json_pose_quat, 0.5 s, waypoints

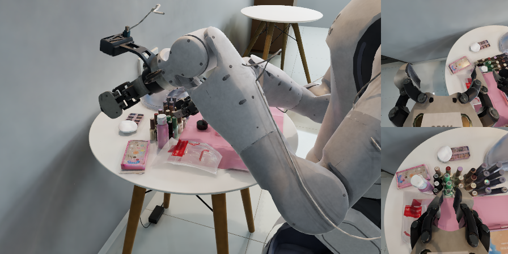R 519 19 88, 79 4 -61, 4 -100 0, 24. L 563 255 233, 81 -9 -57, -13 -99 -3, 126. Camera 183 820 554, 30 -81 -51, -94 -35 1
{"right": {"position": [0.519, 0.019, 0.088], "rotation": [0.010, -0.897, -0.019, -0.441], "gripper": 0.024}, "left": {"position": [0.563, 0.255, 0.233], "rotation": [0.019, 0.885, -0.064, 0.461], "gripper": 0.126}}

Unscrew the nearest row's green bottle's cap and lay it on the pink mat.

{"right": {"position": [0.525, 0.019, 0.068], "rotation": [0.010, -0.898, -0.019, -0.439], "gripper": 0.023}}
